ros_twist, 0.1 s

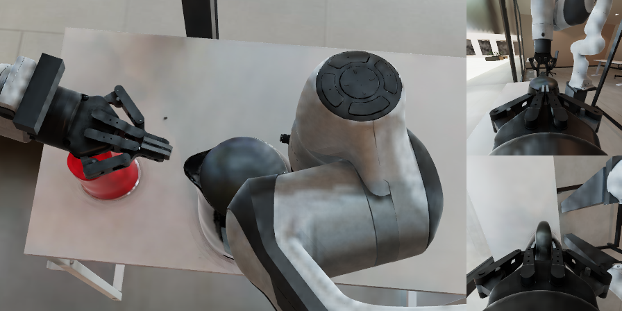R 363 -87 206, 0 0 -100, -99 15 0, 31. L 395 115 233, -21 -97 -13, -98 21 1, 1. Camera 133 -3 1019, 32 3 -95, 8 -100 0

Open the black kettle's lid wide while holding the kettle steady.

right_twist: {linear: {x: 0.000, y: 0.000, z: 0.000}, angular: {x: 0.00, y: 0.00, z: 0.00}}
right_gripper: {position: 0.024}
left_twist: {linear: {x: 0.000, y: 0.000, z: 0.000}, angular: {x: 0.03, y: 0.01, z: -0.01}}
left_gripper: {position: 0.000}
